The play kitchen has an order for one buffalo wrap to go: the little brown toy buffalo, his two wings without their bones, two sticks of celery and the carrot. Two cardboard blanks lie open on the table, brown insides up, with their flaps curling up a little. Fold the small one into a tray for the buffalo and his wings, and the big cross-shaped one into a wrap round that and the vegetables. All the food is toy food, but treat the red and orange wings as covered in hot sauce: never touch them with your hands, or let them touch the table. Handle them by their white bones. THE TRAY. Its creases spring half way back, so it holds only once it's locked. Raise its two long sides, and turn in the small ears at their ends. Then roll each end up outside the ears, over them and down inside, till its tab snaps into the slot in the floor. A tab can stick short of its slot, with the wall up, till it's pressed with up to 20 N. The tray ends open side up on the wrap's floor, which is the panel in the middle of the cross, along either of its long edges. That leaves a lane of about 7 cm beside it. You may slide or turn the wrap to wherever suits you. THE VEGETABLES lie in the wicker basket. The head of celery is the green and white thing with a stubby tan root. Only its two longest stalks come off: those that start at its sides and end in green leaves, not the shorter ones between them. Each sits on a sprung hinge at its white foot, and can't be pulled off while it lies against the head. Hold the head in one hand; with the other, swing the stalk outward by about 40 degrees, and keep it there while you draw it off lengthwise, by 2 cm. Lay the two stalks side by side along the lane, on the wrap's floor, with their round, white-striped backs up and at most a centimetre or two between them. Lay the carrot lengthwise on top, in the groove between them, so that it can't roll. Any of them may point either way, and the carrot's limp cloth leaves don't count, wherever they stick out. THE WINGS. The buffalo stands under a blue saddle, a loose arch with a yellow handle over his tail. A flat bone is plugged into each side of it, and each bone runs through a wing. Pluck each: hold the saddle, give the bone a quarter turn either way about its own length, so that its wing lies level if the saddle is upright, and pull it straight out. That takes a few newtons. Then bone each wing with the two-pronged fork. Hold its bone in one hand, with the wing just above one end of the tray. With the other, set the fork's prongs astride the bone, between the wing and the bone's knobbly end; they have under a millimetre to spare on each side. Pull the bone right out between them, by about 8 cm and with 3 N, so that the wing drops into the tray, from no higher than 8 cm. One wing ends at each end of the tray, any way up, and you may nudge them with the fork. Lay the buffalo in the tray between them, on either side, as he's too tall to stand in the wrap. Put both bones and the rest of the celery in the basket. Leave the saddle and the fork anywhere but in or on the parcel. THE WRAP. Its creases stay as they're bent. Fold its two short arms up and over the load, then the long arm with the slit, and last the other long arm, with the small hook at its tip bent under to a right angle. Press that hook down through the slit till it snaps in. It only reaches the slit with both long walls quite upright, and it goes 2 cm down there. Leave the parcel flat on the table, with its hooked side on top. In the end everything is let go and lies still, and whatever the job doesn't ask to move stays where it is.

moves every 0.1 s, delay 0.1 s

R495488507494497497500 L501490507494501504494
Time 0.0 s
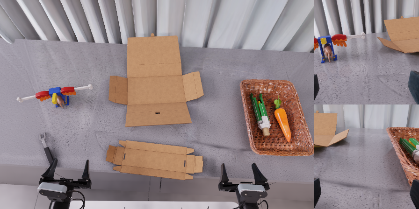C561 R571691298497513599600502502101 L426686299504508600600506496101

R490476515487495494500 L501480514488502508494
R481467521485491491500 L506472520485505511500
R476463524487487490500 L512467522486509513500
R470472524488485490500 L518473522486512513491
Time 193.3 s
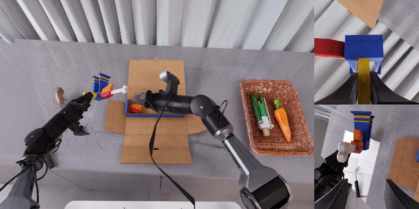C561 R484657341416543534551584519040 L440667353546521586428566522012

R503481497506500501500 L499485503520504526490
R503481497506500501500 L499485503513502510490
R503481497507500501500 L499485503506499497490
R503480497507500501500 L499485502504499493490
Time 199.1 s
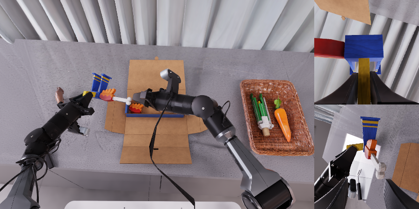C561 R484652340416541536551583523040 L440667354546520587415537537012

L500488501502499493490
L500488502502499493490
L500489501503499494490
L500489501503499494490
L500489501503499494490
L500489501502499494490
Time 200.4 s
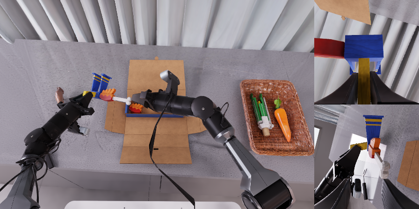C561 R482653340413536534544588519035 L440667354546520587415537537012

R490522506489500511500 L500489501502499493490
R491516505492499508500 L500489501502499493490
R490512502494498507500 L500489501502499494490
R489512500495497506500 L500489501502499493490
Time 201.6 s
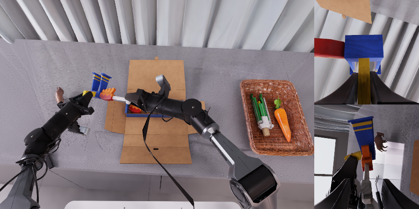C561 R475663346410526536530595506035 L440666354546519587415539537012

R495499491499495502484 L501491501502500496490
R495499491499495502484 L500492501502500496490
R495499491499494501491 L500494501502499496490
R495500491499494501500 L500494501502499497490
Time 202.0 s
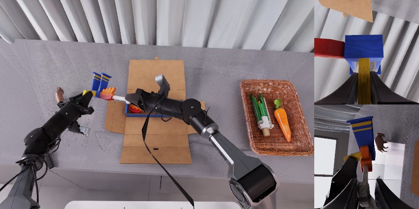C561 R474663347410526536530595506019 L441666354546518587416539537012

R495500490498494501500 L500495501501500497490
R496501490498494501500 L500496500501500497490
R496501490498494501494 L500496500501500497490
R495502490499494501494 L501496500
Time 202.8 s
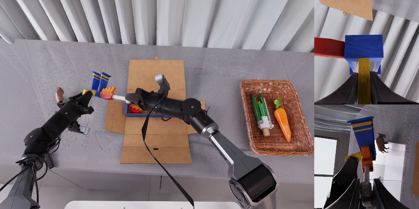C561 R474662347410525536529595507014 L440665354546517587416539537012

R495502489498494501495 L500496500501500497490
R495502489498494501495 L500496500501500497490
R495502489498494501495 L501496500501500497490
R496502490498494501505 L501496500501500497490
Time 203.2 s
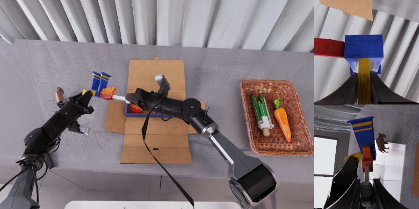C561 R474662347410525536529595507013 L440665354546517587416539537012

R496502490498494501500 L501496500501500497490
R496502490498495501490 L501496500501500497490
R495502490498495501490 L501496500501500497490
R496503490498495501490 L500496500
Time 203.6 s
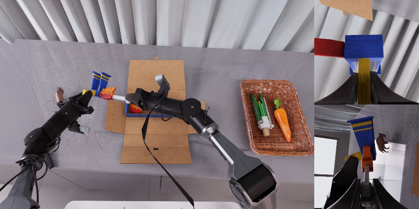C561 R474662347410525536529595507012 L440665354546517587416539537012

R496503490498495500490 L500497500
R496503490498495500490 L501497500
R496503490498495500490 L501498500
R496503490498495500490 L501498500
R496503490498495500490 L501498500
R496503490498495500490 L501498500
R496503490498495500490 L501498500
R496503491498495500490 L501498500
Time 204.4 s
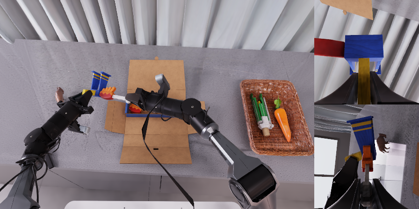C561 R474662347410525536529596506012 L440665354546516587416539537012

R496503491498495500490 L501498500
R496503492498495500490 L500497500
R496503492498496500490 L500498500
R496503492498496500490
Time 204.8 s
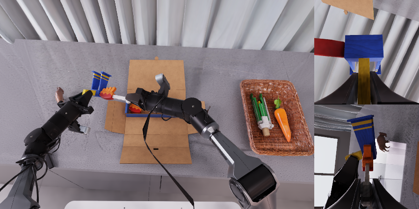C561 R474662347410525535529596507012 L441665354547516587416540537012

R496504493498497500490
R496504493499497500490
R496504493499497500490
R496504493499497500490
R496504493499497500490
R496504493499497500490
R496504493499497500490
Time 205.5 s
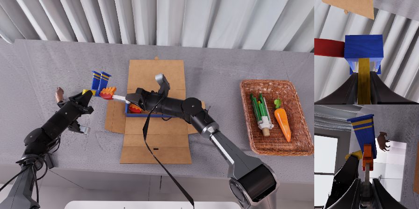C561 R474661346410525535529596507012 L441665354547516587416540538012

R496504493498497500490
R496504494498497500490
R497504494498497500490
R497503494498497500490
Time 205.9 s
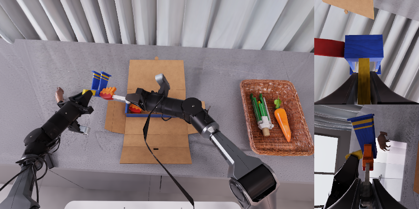C561 R474661346409525534529596507012 L441665354547516587417540538012

R496504494
R496504494
R496504495
R496504495
R494501491497501494490
R491498488496504488490
R491499489479509496490
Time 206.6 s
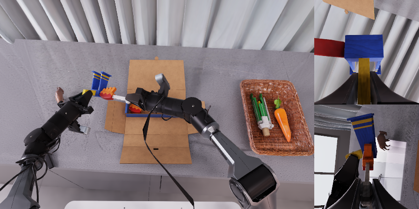C561 R474661346410527535531595505012 L441665354547516587417541537012

R493500491464513506490
R494503493453517515490
R494503494448518519490
R494503494448518519490
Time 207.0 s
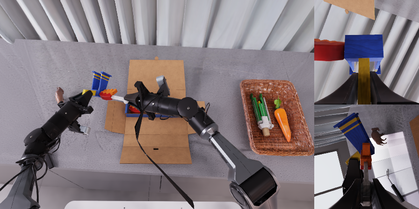C561 R473660344413534537521591464011 L441665354547516587417542537012

R495502495448518519490
R495502496447519519490
R496502496447519519490
R495496500465513513490
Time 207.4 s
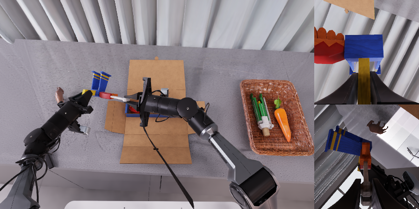C561 R473660344414535536488556418011 L440665354547515587417542537012

R495491504483507506490
R498488503495503502490 L495503502499498501490
R502487503499502502490 L490506503497496501490
R507486501499503503490 L488509504497495501490
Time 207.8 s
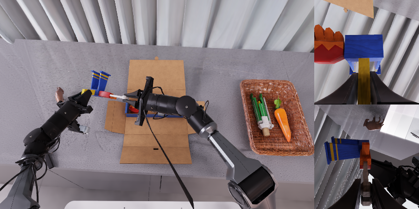C561 R472659344414536536477534409011 L440664354546515587417542537012

R511484499498503503490 L486512504496494501490
R514484498497504504490 L486511504496494502490
R516483497496504504490 L486511504496494502490
R516483497502502502490 L484512504496494502490
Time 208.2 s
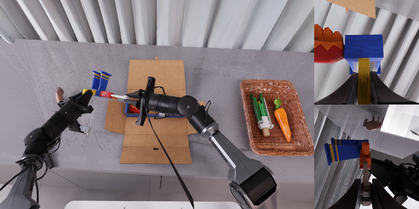C561 R473659343414537535475529408011 L441664354547515587418543538012

R515483496507499500490 L482512505496493503490
R513484498508499499490 L480512505496492503490
R513484497510498499490 L478513506496491503490
R513484496512498498490 L477513507496491504490
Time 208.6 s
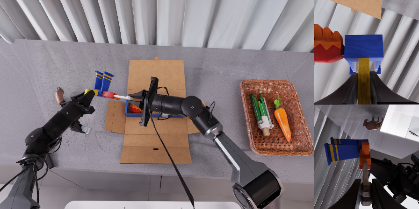C561 R476658342414537535476532408011 L443663353549514586419543539012

R511485498511499498490 L479513506496492503490
R512485498504501501490 L478513506496492503490
R513484498498503504490 L477513506496491504490
R511485499498504504490 L478513506496492503490
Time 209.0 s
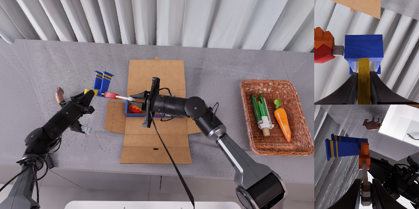C561 R478657341414537535479537410011 L443663353549514586419543539012

R508486500499503503490 L479513506496492503490
R507487509501506503490 L491512502497497502490
R508486517503509503490 L498512500497499502490
R509486518504509503490 L499512500497500503490
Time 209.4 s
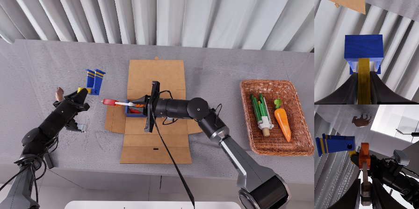C561 R478657336412538528484532407011 L436664356541516590415543531012

R509486518505508503490 L499512500497500503490
R508486518505508503490 L500512499497500503490
R508486518505508503490 L500512499497500503490
R508486518504508503490 L500512499497501503490
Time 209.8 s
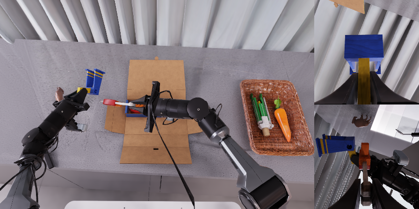C561 R478657336412538528484532407011 L436664356540516590415543531012

R508486518504509503490 L501512499497501502490
R508486518504509503490 L501512499497501502490
R508486519505509503490 L501512499497501502490
R508486519505509503490 L501512499497501502490
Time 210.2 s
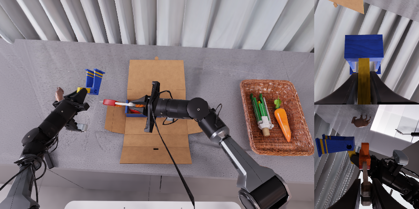C561 R478657336412538528484531406011 L436664356540516590415543530012

R508485519505509503490 L501512499497501502490
R508486519505509503490 L501512499497501502490
R509485519505509503490 L501512499497501502490
R508486519505509503490 L501511499498501502490
R508486519505509503490 L501509498498501502490
R508486519505509503490 L501507498
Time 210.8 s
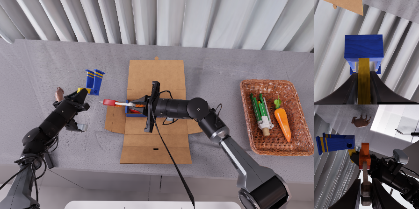C561 R478657336412538528484531406011 L436665356540517590415543530012

R508485519505509503490 L501506498
R508486519505509503490 L501506498
R508487517504508503490 L501505498
R507488517504507503490 L502505498
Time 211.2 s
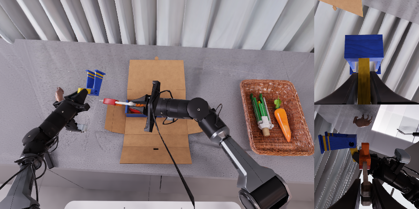C561 R478657336412538529483532407011 L436665356540517590414542530012

R507488516504507503490 L502505498
R506488515504507502490 L501505498
R519496518508509500490 L501505498492497485490
R531505521512510497490 L501505498485495469490
R537509523515511495490 L500505498482494462490
R541511526516512494490 L500505498480493457490
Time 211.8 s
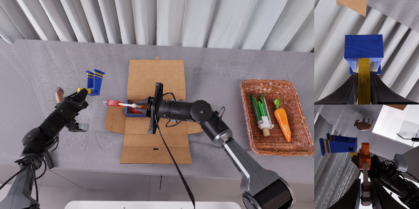C561 R482659336414539531484537409011 L436665356540517590423559523012

R543512526517512493490 L501505499479492453490
R540510525515511494490 L502504499481493458490
R541511525515511493490 L501504499480493456490
R543514524515512491490 L500505499479492452490
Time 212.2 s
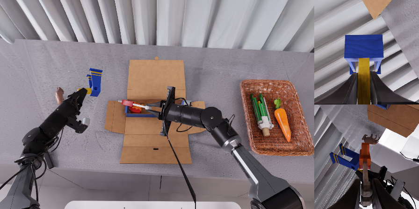C561 R493665338418541540484551415011 L435665356540517590459591501012

R539512523514511492490 L500505499481493458490
R540514522514511490490 L501504498480492454490
R543516520514510489490 L501504498478492449490
R537513518512509490490 L501504498482493458490
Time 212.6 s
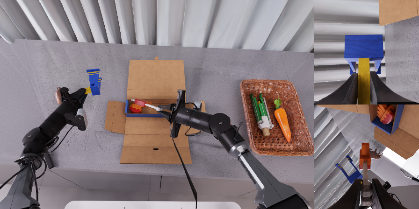C561 R503671340424542549485563423011 L435665356539518590507597478012

R538514518512509489490 L492505494488489473490
R541517518513509487490 L483506489493485486490
R536514517510508489490 L484505490496487493490
R538516517510508487490 L481503488497485494490
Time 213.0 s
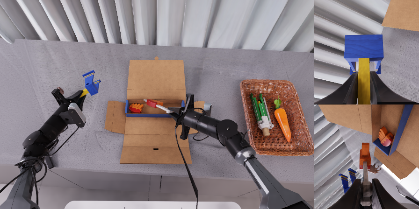C561 R512676341431544557490572431011 L431667355532519593538587469012

R541518516511508485490 L479502486497483494490
R534515514509507488490 L485502488497487496490
R537517515509507486490 L483503487496486496490
R542519515510507484490 L480503486496485495490
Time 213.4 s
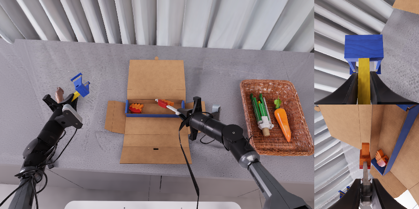C561 R521681343438547563496579439011 L424667352516521597549583474012

R534515513508506487490 L475504483495482493490
R524509512505505491490 L472504482494481492490
R515503510503504495490 L472504482493481492490
R512502509502504496490 L472504482493481491490
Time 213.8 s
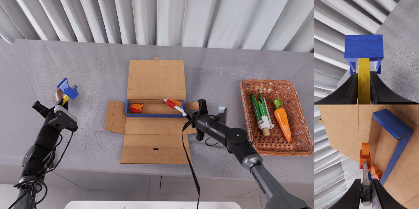C561 R527685344444548568503583444011 L415667347496525597560578482012

R512502509501504497490 L472504483493481491490
R512503508501504497490 L471503483493482491490
R511503508501504497490 L471500484494482492490
R511503508501504497490 L471498484495482492490
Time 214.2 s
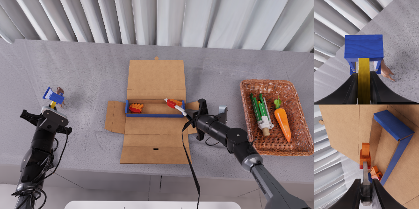C561 R528685344444548568503583444011 L404669341477535591573567493012

R511503508501504497490 L471496485495483493490
R511503508501503497490 L470495485495483493490
R511503508501503497490 L470494486495483492490
R511503508501503497490 L470495486495483492490
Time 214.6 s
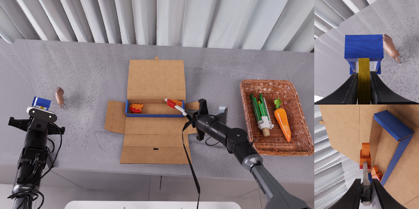C561 R528685344444548568503583444011 L395670335463545581583556506012

R510503508501503497490 L469496486494483492490
R510503508501503497490 L469497486494484492490
R510503507501503497490 L469499486494484491490
R510503507501503497490 L469500486493484491490
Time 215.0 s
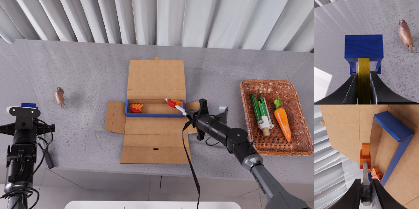C561 R528684344445548568503583444011 L387669330455556570588542523012

R510503507500503497490 L469501486493484491490
R510503508500503497490 L469501486493484490490
R510503508501503497490 L469502485493484489490
R510502508501503497490 L469502484494484488490
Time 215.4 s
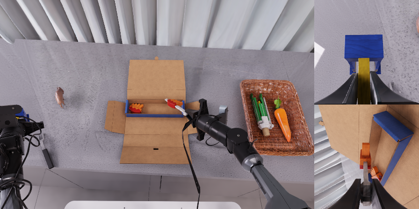C561 R528685344445548568503583444011 L379670325454568557588527538012

R510502508501503497490 L470503483494485487490
R510503508501503497490 L471503482494485487490
R510503508501503497490 L474516484495488487490
R510503508501503497490 L477528486496490487490
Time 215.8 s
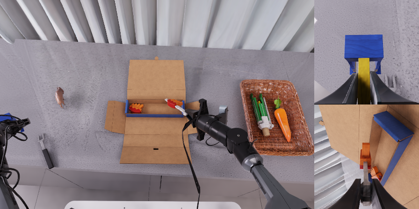C561 R528685344445548568503583444011 L371671320459579546583511555012

R510503508501503497490 L484537491497495492490
R510503508501503497490 L490538495497499497490
R510503508501503497490 L493536497
R510503508501503497490 L493529499498502503490
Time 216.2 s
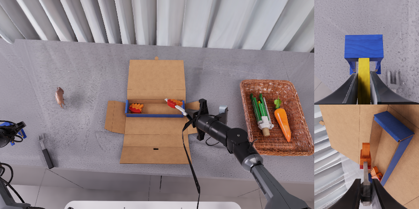C561 R528685344445548568503583444011 L368681318467584543579500561012

R510503508500503497490 L493519498498502504490
R510503508500503497490 L494516498498502504490
R510503508500503497490 L494515498498501504490
R510502508501503497490 L495516498498501504490
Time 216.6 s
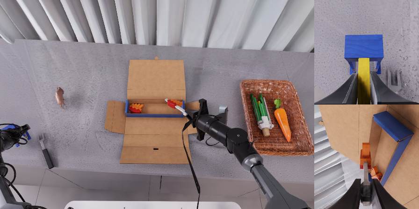C561 R528685344445548568503583444011 L369687318468584544579499561012

R510502508501503497490 L494512497498501504490
R510502508501503497490 L494511497497502503490
R510502508501503497490 L495511497497502503490
R510502508501503497490 L495513497497502503490
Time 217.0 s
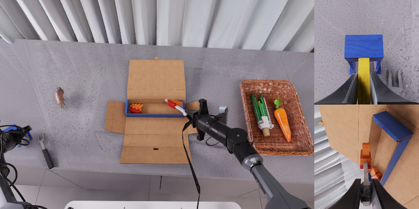C561 R528685344445548568503583444011 L369689319468584544579498561012

R510502508501503497490 L495514497497502504490
R508502507501503497490 L495513497498502504490
R506501506501502498490 L495509497497502504490
R503501505 L495506497497502504490
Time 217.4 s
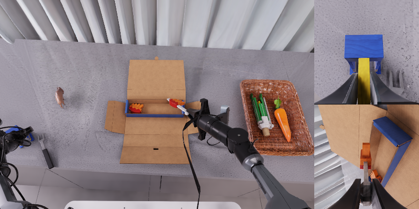C561 R530685345447549569503583444011 L369692319468584545579497562012

R502501504 L495505496497502504490
R501501503 L495505496497502504490
R502501503 L495505496497502504490
R502501503 L495505496496502504490
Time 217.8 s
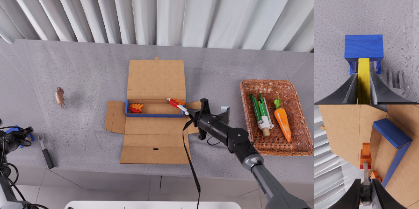C561 R530685345447549569504583445011 L369692319468583545579496562012

R501501503 L495505496496502504490
R501501503 L496505496496502504490
R501501503 L495505496496502504490
R501501503 L495505496496502504490
R501501503 L494505495496502504490
R501501503 L494505495496502504490
R501500503 L495505495496502504490
R500500502 L495505496496502504490
L495505496496502504490
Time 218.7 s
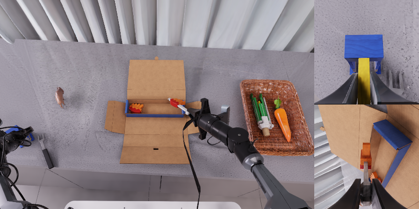C561 R530685346447549570504583445011 L369692319468583545579496562012

L495505496496502504490
L495505495496502504490
L494505495496502504490
L495505496497502503490
L496505496497502503490
L496505496497502503490
L496504496497502503490
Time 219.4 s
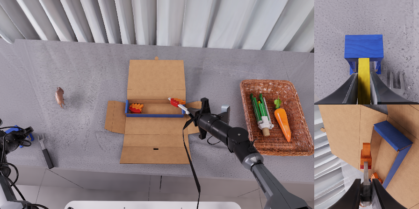C561 R531685346448549570504583445011 L368692319468583545579497561012

L497505496497502503490
L497505497497502503490
L497505497497501503490
L497504496497501503519
L497504496497501503519
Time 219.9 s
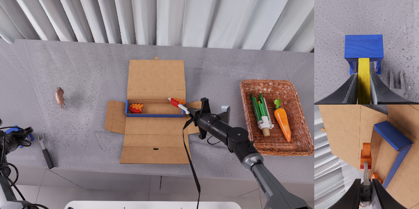C561 R531685346448549570503583445011 L368692319468583545579497561013

L496504496497501503514
L497504496497502503500
L497504496497502503500
L497504496497502503500
L497505496497502503500
L501495491497501502500
L505485487498501502500
L510476483
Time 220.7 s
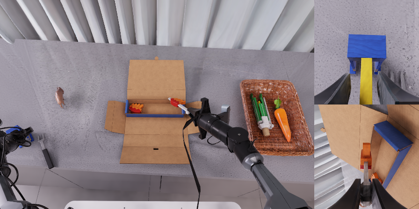C561 R531685346448549570503583445011 L369692318468584545579497562029

L511470482499501502500
L520484486500503503508
L528501490500504504508
L531513494499505504500
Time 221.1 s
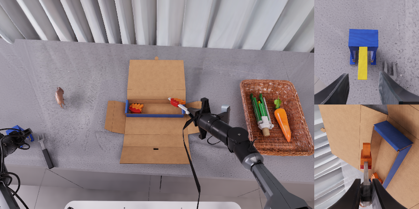C561 R531685346448549570503583445011 L374685314468583547579496561035

L521513496498504504500
L515510497499504505508
L513509498500505505508
L513510498500505505500
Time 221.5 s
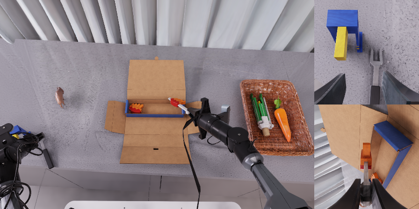C561 R531685346448549570503583445011 L383688313469582549582496558042

L511509498499505505500
L508508498499504505500
L506507499499504505500
L505506499499504505500
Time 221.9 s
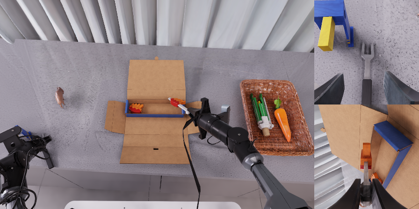C561 R531685346448549570503583445012 L388690313470581551584496555044

L505506499499504505500
L504506499498503505500
L503506499498503504500
L500505499498502504500
